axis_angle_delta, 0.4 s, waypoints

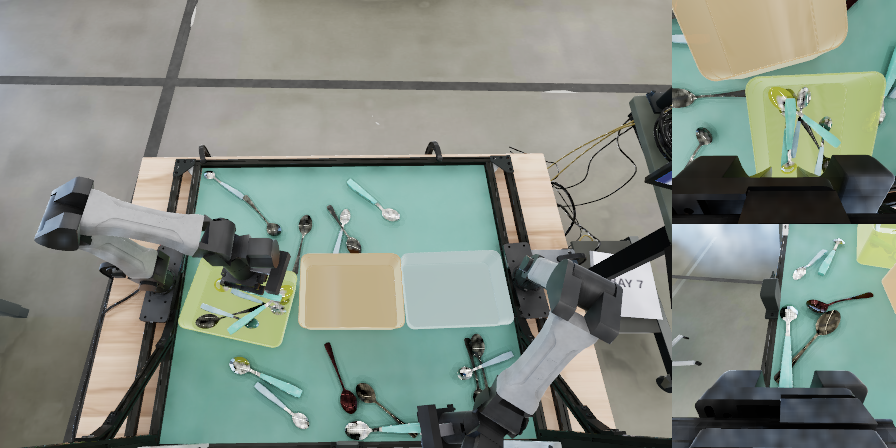R -338 -172 16, -6 67 -74, 100 7 -2, 17. L -5 258 90, -3 -11 -99, -97 25 0, 37. Camera -297 19 1019, 42 0 -91, -1 -100 -1

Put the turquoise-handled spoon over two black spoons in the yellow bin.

right position: 2.5 -0.2 2.6; rotation: -0.42 -0.50 -0.76 0.8; gripper: 0.0
left position: 4.9 -1.4 4.8; rotation: -0.28 -0.03 -0.96 12.4
